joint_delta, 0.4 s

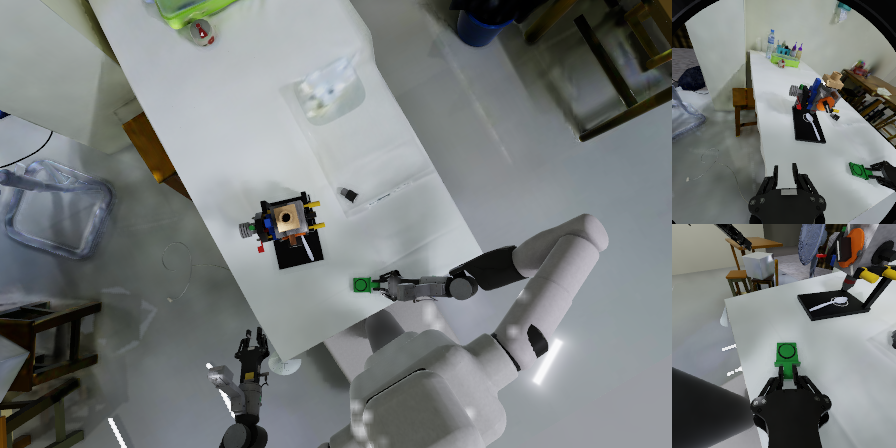R joints 45 70 -125 -121 32 -16 -25, 196 -69 22, 46 73 -51, 85 -53 0, 16. L joints -3 117 69 -136 -87 -30 -2, 283 285 146, 70 -41 -59, -32 -91 25, 26. Camera 352 -34 1318, 5 -2 -100, -55 -84 -1

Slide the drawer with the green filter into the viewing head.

R615624554391584580650484 L500500500500500500500501
